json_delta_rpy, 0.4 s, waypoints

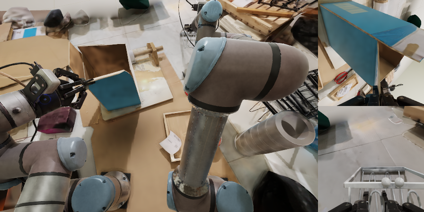R 846 -156 149, 62 7 -79, 3 -100 -6, 24. L 335 246 365, 73 -49 -48, 65 28 70, 3. Camera 72 -1 760, 42 4 -91, 4 -100 -3

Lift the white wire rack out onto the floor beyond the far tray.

{"right": {"position": {"x": -20.6, "y": 0.4, "z": -22.9}, "rotation": {"roll": -0.2, "pitch": -2.6, "yaw": 0.2}, "grip": 0.00}, "left": {"position": {"x": 0.0, "y": 0.0, "z": 0.1}, "grip": 0.00}}
